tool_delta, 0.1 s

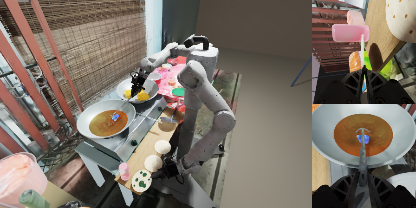R -182 635 889, -46 75 -47, -71 0 70, 16. L -29 846 376, -95 24 -21, 24 97 5, 3. Camera 1103, 0 62 78, 100 0 0

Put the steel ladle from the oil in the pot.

R510502491500501500484 L500500500500500500497
